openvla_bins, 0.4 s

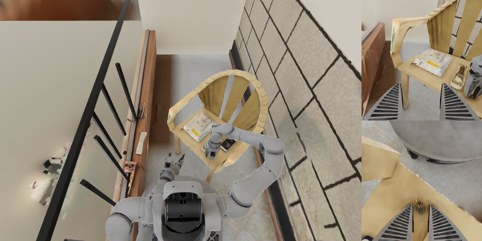R 213 262 1384, -1 57 82, -98 -15 9, 31. L -22 224 1243, 26 -45 86, 97 13 -22, 79. Camera 1352, 1 -57 -82

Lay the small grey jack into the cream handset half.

128 126 126 128 128 128 65 128 128 128 128 128 128 169
